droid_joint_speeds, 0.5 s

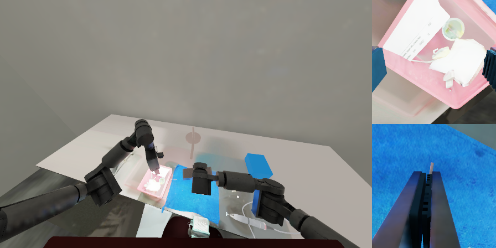R joints 147 -105 6 72 38 -90 -100, 358 -37 43, 30 2 -95, 7 -100 0, 1. L joints -130 -96 140 -94 -31 123 5, 374 189 146, 0 1 -100, -92 -40 0, 74. Torso joints 194. Base. Camera 56 1 701, 78 2 -62, 1 -100 -2

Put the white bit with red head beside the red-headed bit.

[-0.02, 0.12, 0.03, 0.16, -0.01, -0.06, 0.00, 1.00, 0.00, 0.00, 0.00, 0.00, 0.00, 0.00, 0.00, 0.00, 0.000, 0.000, 0.000, 0.000]
